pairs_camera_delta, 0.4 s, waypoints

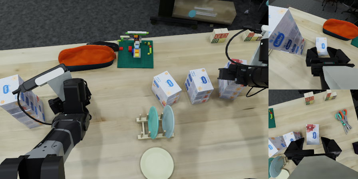R 376 -47 764, 6 -7 100, 99 10 -5, 89. L -248 13 786, -44 -30 85, 84 -47 27, 54. Camera 768, 0 -49 -87

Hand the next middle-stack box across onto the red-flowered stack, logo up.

R: position x=-3 y=-2 z=-51 rotation rx=-0.2 ry=+0.0 rz=+0.0 grip=+1 | L: position x=+28 y=+2 z=-36 rotation rx=-3.5 ry=+6.6 rz=+8.0 grip=-12
